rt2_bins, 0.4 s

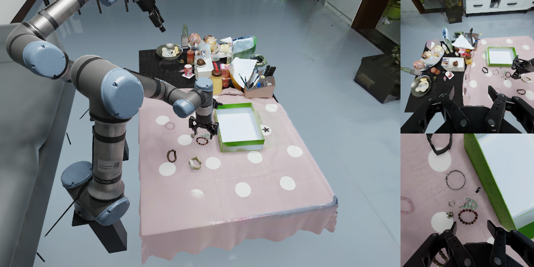R 501 -35 49, 0 1 -100, 87 -50 0, 79. L 371 360 427, 48 3 -87, -1 -100 -4, 88. Camera 337 -904 996, 12 68 -72, 99 -17 0

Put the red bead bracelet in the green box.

0 126 129 126 129 128 141 26 128 128 128 128 128 128 0
